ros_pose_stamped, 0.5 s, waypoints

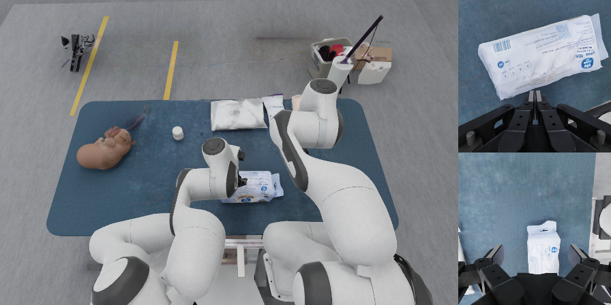R 324 -257 306, -2 0 -100, -100 2 2, 85. L 246 -36 155, 2 -19 -98, -26 -95 18, 1. Camera -161 -32 1160, 48 2 -88, 2 -100 -1
right_pose: {position: {x: 0.3238, y: -0.2574, z: 0.3060}, orientation: {x: 0.701, y: -0.714, z: -0.007, w: 0.006}}
right_gripper: {position: 0.0849}
left_pose: {position: {x: 0.2463, y: -0.0365, z: 0.1549}, orientation: {x: 0.986, y: -0.132, z: 0.025, w: 0.095}}
left_gripper: {position: 0.0014}

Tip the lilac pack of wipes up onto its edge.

right_pose: {position: {x: 0.3218, y: -0.2510, z: 0.2984}, orientation: {x: 0.701, y: -0.714, z: -0.007, w: 0.006}}
right_gripper: {position: 0.0450}
left_pose: {position: {x: 0.2644, y: 0.0072, z: 0.1385}, orientation: {x: 0.932, y: -0.220, z: 0.054, w: 0.282}}
left_gripper: {position: 0.0004}
